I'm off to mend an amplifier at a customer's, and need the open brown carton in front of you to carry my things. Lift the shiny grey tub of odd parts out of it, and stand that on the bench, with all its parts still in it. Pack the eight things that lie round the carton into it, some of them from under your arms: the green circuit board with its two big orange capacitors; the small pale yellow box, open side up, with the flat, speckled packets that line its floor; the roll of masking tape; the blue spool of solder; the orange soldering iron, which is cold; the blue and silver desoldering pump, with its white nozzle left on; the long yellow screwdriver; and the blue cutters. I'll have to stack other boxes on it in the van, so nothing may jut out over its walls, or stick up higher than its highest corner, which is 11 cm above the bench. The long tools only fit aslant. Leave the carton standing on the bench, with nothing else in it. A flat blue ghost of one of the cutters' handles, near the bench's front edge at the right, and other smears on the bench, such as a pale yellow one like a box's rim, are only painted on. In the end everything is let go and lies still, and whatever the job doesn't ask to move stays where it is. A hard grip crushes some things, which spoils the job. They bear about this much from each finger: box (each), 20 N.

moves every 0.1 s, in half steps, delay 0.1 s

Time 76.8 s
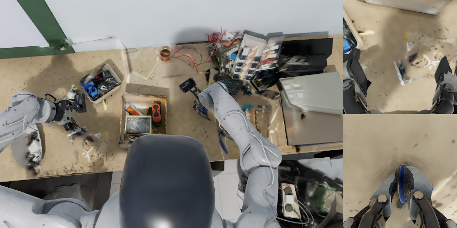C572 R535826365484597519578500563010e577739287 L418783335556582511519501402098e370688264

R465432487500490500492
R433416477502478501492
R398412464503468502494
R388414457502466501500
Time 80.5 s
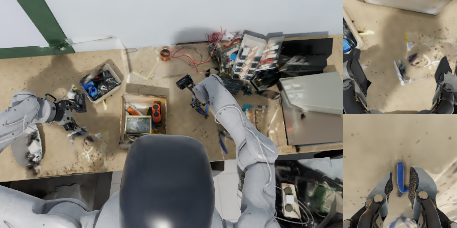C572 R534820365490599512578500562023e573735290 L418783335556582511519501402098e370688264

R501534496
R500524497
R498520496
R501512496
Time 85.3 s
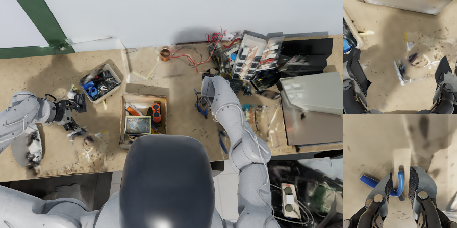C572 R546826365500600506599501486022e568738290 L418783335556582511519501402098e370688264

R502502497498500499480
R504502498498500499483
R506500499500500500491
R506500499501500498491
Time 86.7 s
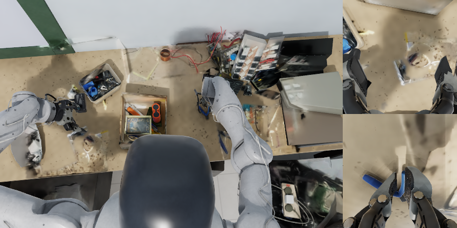C572 R547825364501600505599500486010e570738290 L418783335556582511519501402098e370688264

R495468506
R494466508
R494468508
R495478506
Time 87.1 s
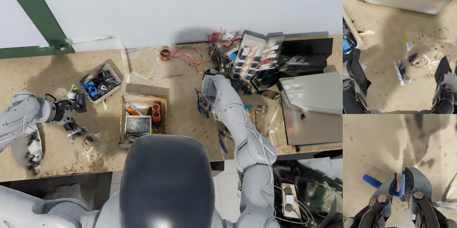C572 R547821364501600505599500486010e572737289 L418783335556582511519501402098e370688264

R495488506
R497494505
R495494504
R495494504
R494494505
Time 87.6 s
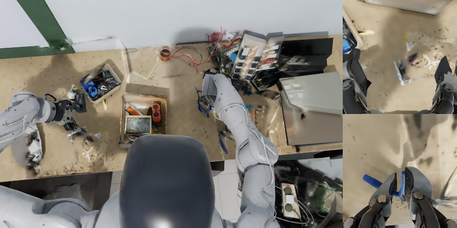C572 R547819364501600506599500487010e573737290 L418783335556582511519501402098e370688264

R497494505
R495496504
R496498502
hold
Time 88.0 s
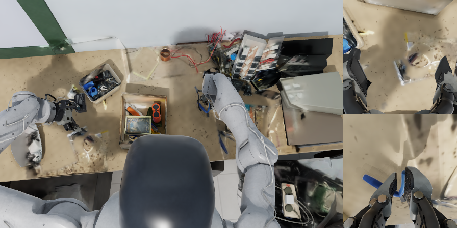C572 R547819364501600506599500487010e573736290 L418783335556582511519501402098e370688264

hold
hold
R488488496502494501491
R476476493503488502491
R456458486507478500491
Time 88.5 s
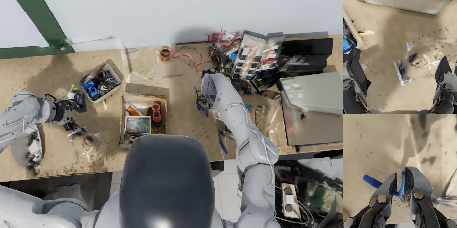C572 R544817364500600507599501489010e574736289 L418783335556582511519501402098e370688264

R445444480510470500491
R424428475513460502491
R417420472516454502491
R403428467518454503491e519470508
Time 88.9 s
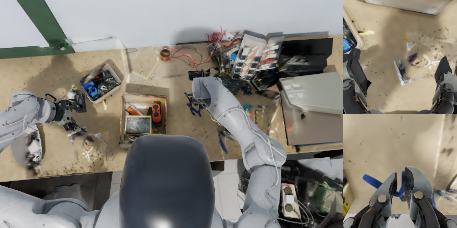C572 R531805360496599514599502512010e579735289 L418783335556582511519501402098e370688264

R395440464516456502491e504470515
R391458463514460500491
R382468462513462502491
R373484458512464501491
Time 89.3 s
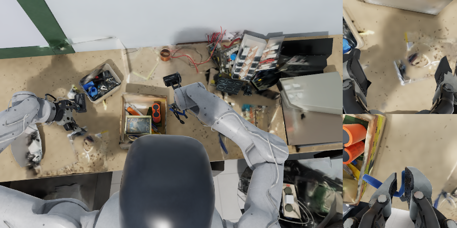C572 R511794353489597522592501540010e578731291 L418783335556582511519501402098e370688264

R371492457512468501491
R369498456510470503491
R372502455510470503491e431494514
R387506458507474500491e433490511
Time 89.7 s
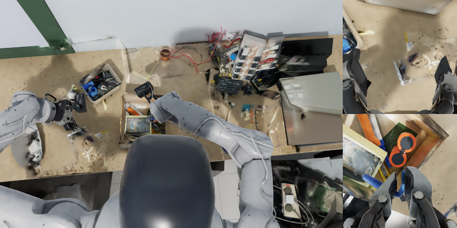C572 R486792346482595527581499559010e567731293 L418783335556582511519501402098e370688264

R404504466507476500491
R430500477504484501491
R453502483503490500491
R479504492
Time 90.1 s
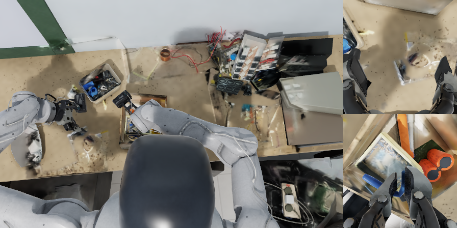C572 R469793340478593528572497569010e557730295 L418783335556582511519501402098e370688264

R494504495
R503504500
R503504500
R503504500
R503504500
hold
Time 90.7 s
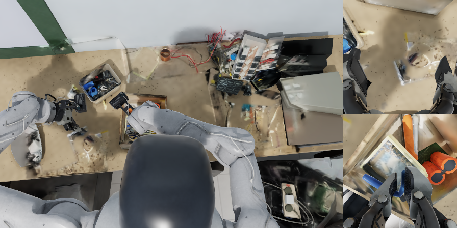C572 R467793339477593528571496570010e555730295 L418783335556582511519501402098e370688264

hold
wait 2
R499516502
R497532500
R498542499
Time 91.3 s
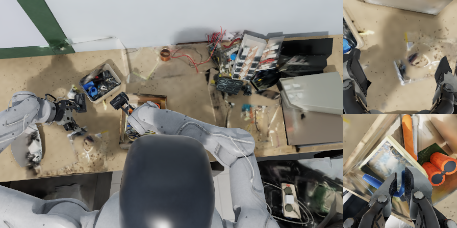C572 R467795340477593528571496570010e555731294 L418783335556582511519501402098e370688264

R497542498
R498534499
R500528497
R498514499500498500514
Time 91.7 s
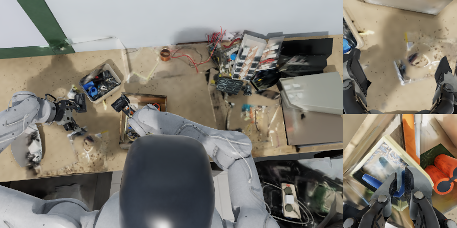C572 R467802340478593528571496570010e554734293 L418783335556582511519501402098e370688264

R498506499500498500511
R497500500500500500509
hold
hold
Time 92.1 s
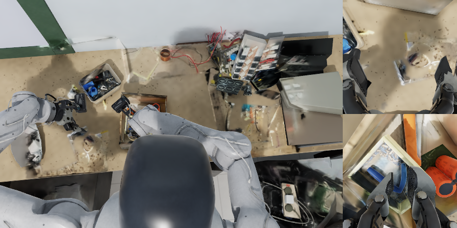C572 R467803339477593528571496571020e553735293 L418783335556582511519501402098e370688264

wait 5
R501480498
R501458498
R506424502504500505519
R514404505507500510519
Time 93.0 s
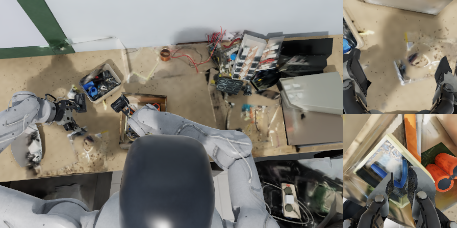C572 R467798339477593528571496571023e555733293 L418783335556582511519501402098e370688264

R526414504511500513539
R535430503514500515529
R539444501513500517540
R539444501513500517530
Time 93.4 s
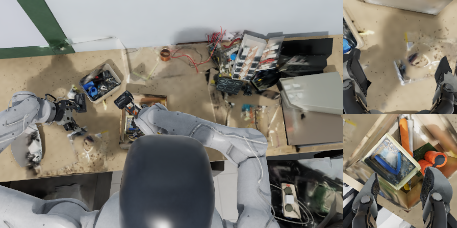C572 R471783338469589534571497571067e566730294 L418783335556582511519501402098e370688264

R536450501511502515540
R533454499511502515527
R524468500507500510524
R517478500505500506512
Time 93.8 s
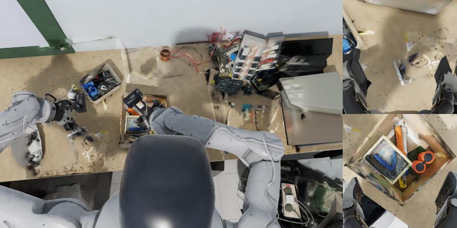C572 R477774338461582541571499570112e577730292 L418783335556582511519501402098e370688264

R508488499502500504506
R503494500
hold
hold
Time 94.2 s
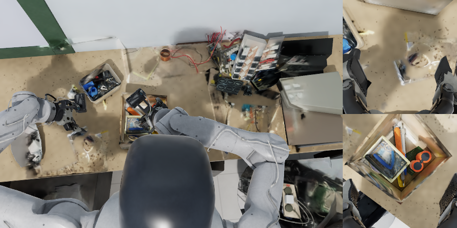C572 R479772338459581542571500570120e580730291 L418783335556582511519501402098e370688264

hold
hold
hold
hold
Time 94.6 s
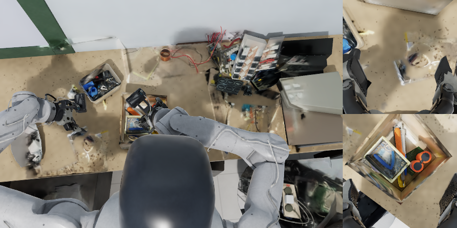C572 R479772338459581542571500570120e580730291 L418783335556582511519501402098e370688264

hold
hold
hold
hold
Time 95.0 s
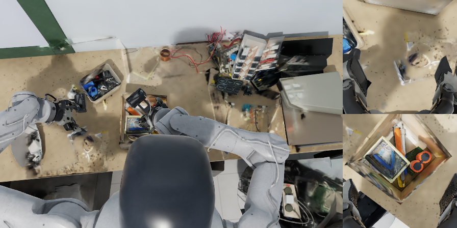C572 R479772338459581542571500570120e580730291 L418783335556582511519501402098e370688264

hold
hold
hold
hold
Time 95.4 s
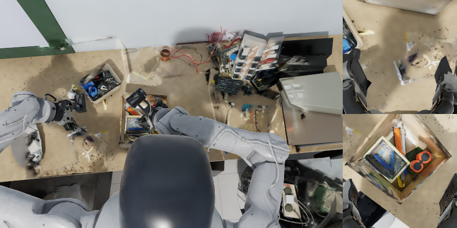C572 R479772338459581542571500570120e580730291 L418783335556582511519501402098e370688264

done
